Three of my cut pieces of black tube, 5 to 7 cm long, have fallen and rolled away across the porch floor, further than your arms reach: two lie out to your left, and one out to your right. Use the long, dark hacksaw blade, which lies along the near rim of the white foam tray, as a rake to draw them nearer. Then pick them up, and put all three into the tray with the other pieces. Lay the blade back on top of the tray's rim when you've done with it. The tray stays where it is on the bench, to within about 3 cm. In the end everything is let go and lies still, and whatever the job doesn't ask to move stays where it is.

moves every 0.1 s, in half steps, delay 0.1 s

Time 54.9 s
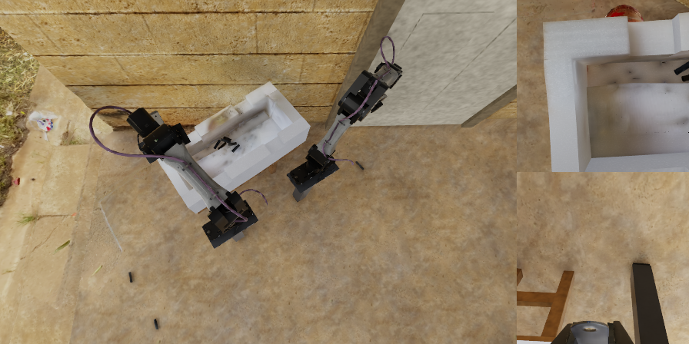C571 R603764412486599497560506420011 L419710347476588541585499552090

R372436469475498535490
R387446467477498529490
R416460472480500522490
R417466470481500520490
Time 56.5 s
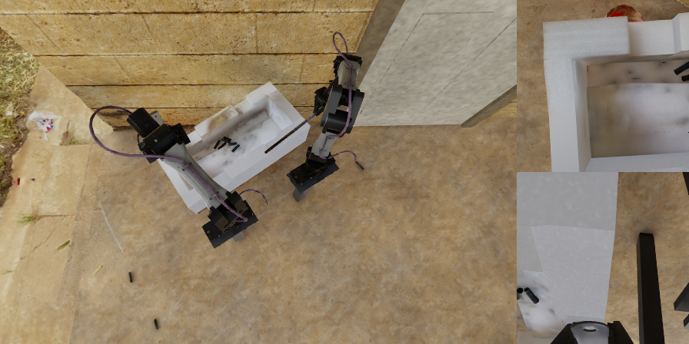C571 R552750397463591479562507422011 L419710347476588541585499552090

R430506459487508503490
R417510449487506503490
R436506460487506503490
R439506465489508502490
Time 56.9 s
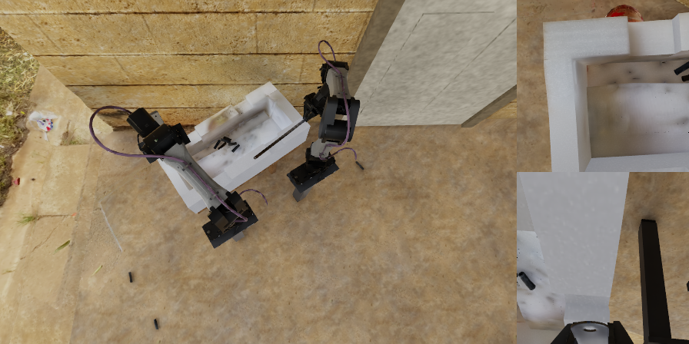C571 R541751391463590478562506422011 L419710347476588541585499552090

R433510461487510501490
R421512452487508501490
R437506462487508501490
R438506467487512501490
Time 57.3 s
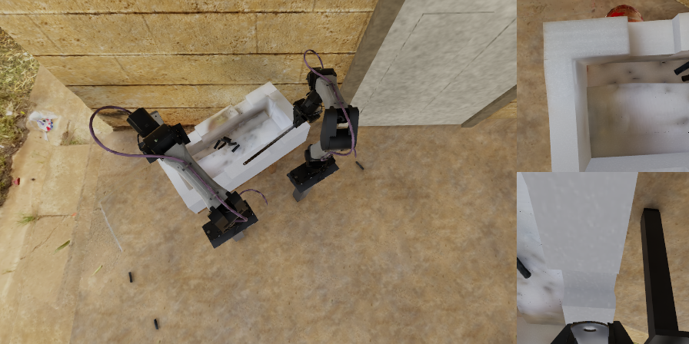C571 R531753385463590476562505422011 L419710347476588541585499552090

R433510463487512501490
R421514452488510499490
R439510463488510499490
R441520470488514499490
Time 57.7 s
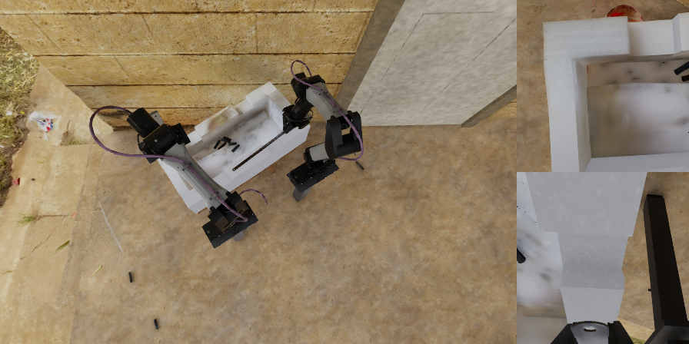C571 R520754378462589475562504422011 L419710347476588541585499552090

R443530470488514499490
R442536466488510497490
R454538477492510500490
R467540490494510499490
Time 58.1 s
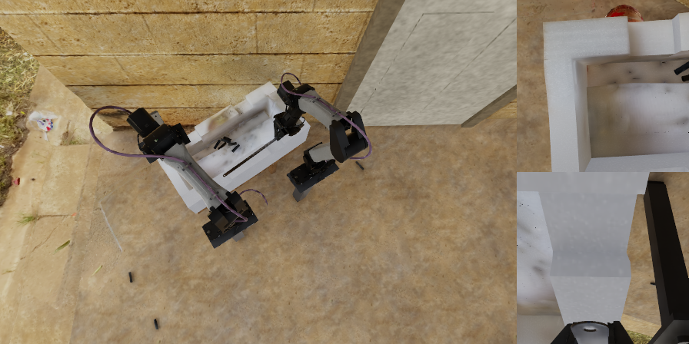C571 R513759373462589473559501420011 L419710347476588541585499552090

R477542494496508499490
R481536495
R484530496
R491526496
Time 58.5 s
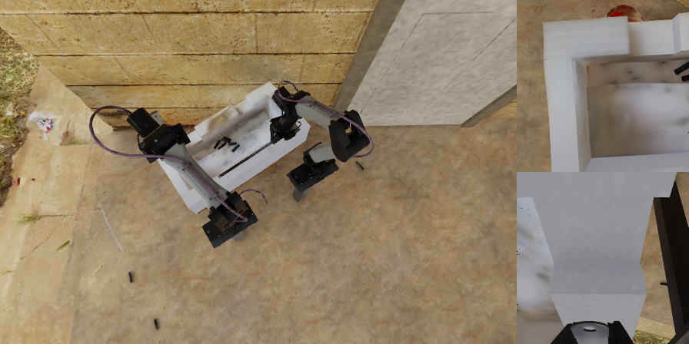C571 R510764373460588475556502417011 L419710347476588541585499552090

R493526494495500497490
R498526493493498496490
R498528491493498496490
R498528491493498496490
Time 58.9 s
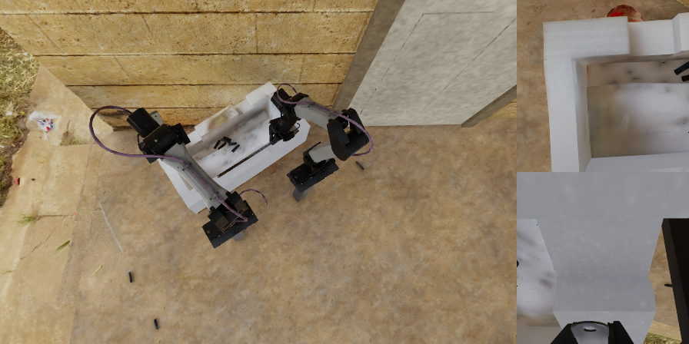C571 R510767373460588475556502417011 L419710347476588541585499552090

R498524491495498497490
R498516493495498497490
R500512492495498497490
R500510490493498496490
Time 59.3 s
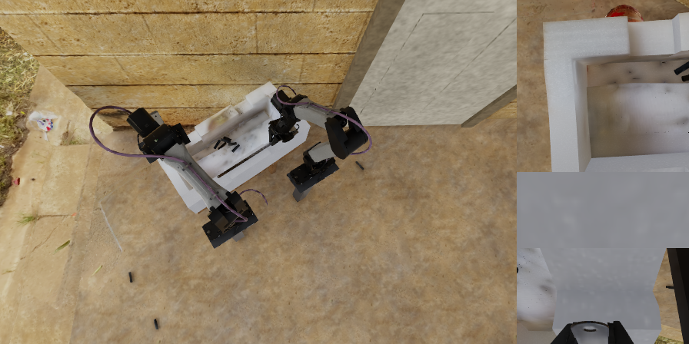C571 R510769373460588476556503417011 L419710347476588541585499552090

R503510488493498496490
R503510488493498496490
R502508490493498496490
R500504492
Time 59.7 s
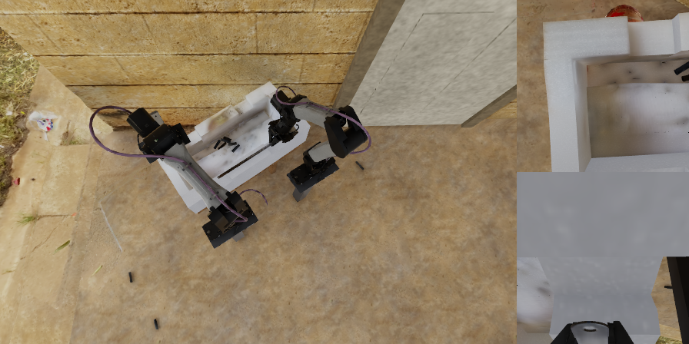C571 R510770373461588474556501417011 L419710347476588541585499552090

R499500496
hold
hold
R500498500500500500522
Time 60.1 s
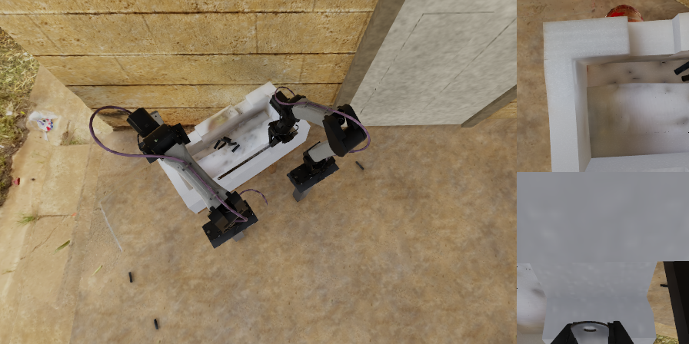C571 R509770372461588473556500417011 L419710347476588541585499552090

R500498500500500500522
R500498500500500500518
hold
hold
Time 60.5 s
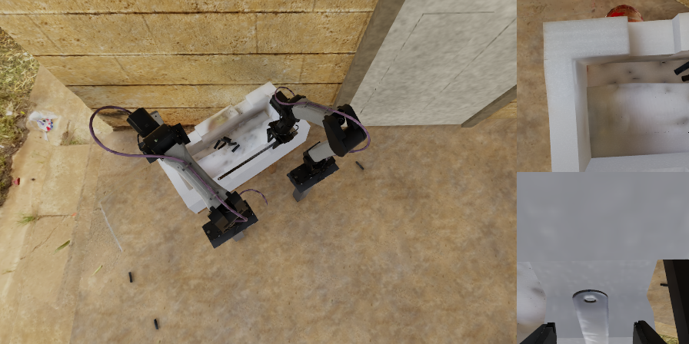C571 R509770372461588473556500417032 L419710347476588541585499552090

hold
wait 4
R508466508
R516434512
R540418530505498497506
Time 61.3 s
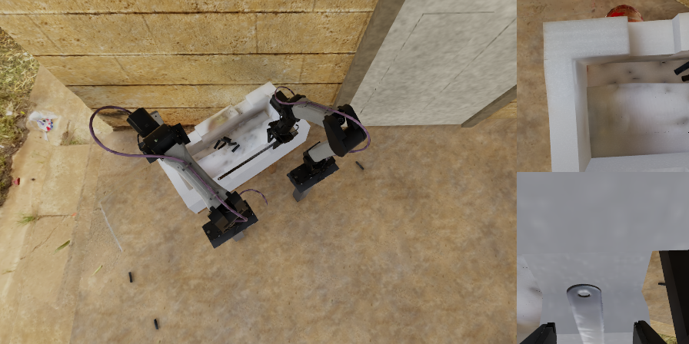C571 R510766373461588473556499417032 L419710347476588541585499552090

R565422538504496491506
R588458537502492484514
R595488531501486480511
R596508529501482478506
